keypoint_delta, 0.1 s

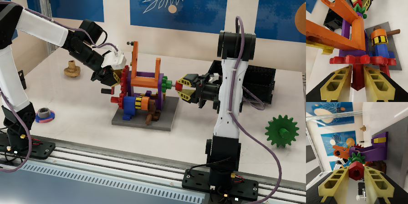R 91 640 1150, -91 2 42, -2 100 -9, 28. L -112 635 1191, 72 68 15, -18 39 -90, 22. Camera 756, 0 52 85, 100 0 0

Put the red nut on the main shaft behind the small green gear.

R500500500500528498500473502 L500500500504492520496509481
